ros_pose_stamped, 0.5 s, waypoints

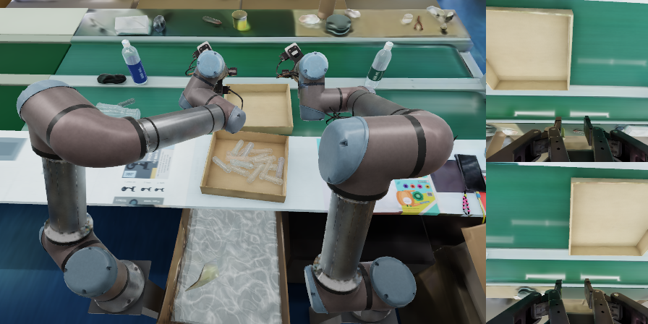R 739 -195 237, 70 1 -71, -2 100 0, 36. L 748 104 236, 71 2 -71, -2 100 1, 36. Camera -159 -32 1011, 54 4 -84, 4 -100 -2
right_pose: {position: {x: 0.7391, y: -0.1952, z: 0.2373}, orientation: {x: -0.009, y: 0.925, z: 0.003, w: 0.380}}
right_gripper: {position: 0.0365}
left_pose: {position: {x: 0.7481, y: 0.1040, z: 0.2357}, orientation: {x: -0.008, y: 0.924, z: 0.007, w: 0.383}}
left_gripper: {position: 0.0363}

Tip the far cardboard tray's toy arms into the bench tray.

right_pose: {position: {x: 0.7216, y: -0.1933, z: 0.2741}, orientation: {x: -0.009, y: 0.926, z: 0.003, w: 0.378}}
right_gripper: {position: 0.0369}
left_pose: {position: {x: 0.7316, y: 0.1024, z: 0.2738}, orientation: {x: -0.008, y: 0.925, z: 0.005, w: 0.379}}
left_gripper: {position: 0.0373}
